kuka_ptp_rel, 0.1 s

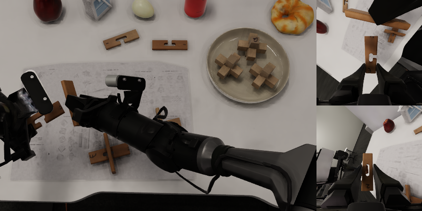R joints 64 113 -68 9 -23 48, 264 183 192, 47 82 -33, 34 -51 -79, 27. L joints -7 65 -42 -2 56 54, 219 284 164, 22 -5 -97, -82 -55 -16, 27. Camera -1 26 859, 37 0 -93, 4 -100 1

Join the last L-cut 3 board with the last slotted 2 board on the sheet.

R: PTP_REL {A1 0.18, A2 0.52, A3 -0.65, A4 0.46, A5 0.11, A6 -0.38}
R: GRIP(14.8)
L: GRIP(14.6)
